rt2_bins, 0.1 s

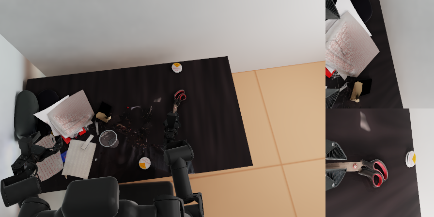R 499 -291 41, 77 -14 -63, -16 -99 2, 17. L 373 322 209, 78 -23 -58, -28 -96 0, 108. Camera 117 -212 1386, 30 -1 -95, -3 -100 0

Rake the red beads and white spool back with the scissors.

0 121 140 128 129 128 131 255 128 128 128 128 128 128 0
